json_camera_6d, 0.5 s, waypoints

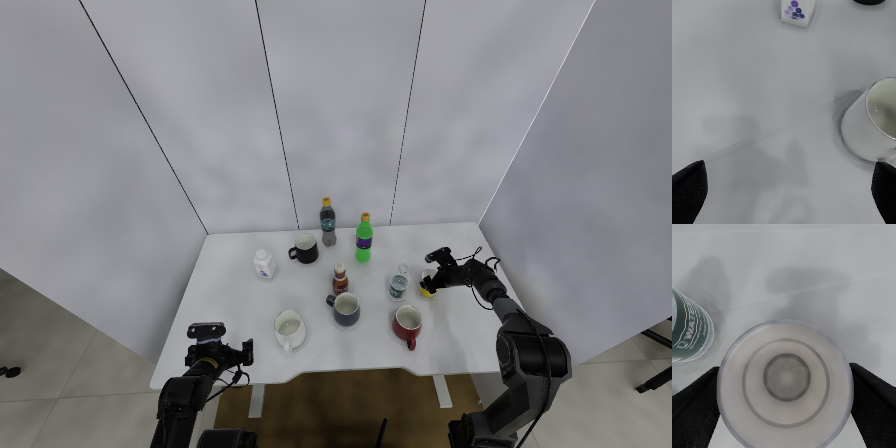R 324 186 916, -22 27 94, 88 -35 31, 73. L -273 311 700, -2 4 100, 100 -6 2, 99. Camera 891, -3 -69 -72
{"right": {"position": [0.324, 0.186, 0.916], "rotation": [-0.415, -0.895, 0.165, 0.883, -0.352, 0.312], "gripper": 0.073}, "left": {"position": [-0.273, 0.311, 0.700], "rotation": [-0.057, -0.998, 0.037, 0.998, -0.057, 0.022], "gripper": 0.099}}

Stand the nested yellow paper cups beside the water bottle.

{"right": {"position": [0.328, 0.192, 0.921], "rotation": [-0.404, -0.897, 0.179, 0.889, -0.338, 0.309], "gripper": 0.072}, "left": {"position": [-0.273, 0.312, 0.700], "rotation": [-0.058, -0.998, 0.037, 0.998, -0.057, 0.022], "gripper": 0.100}}
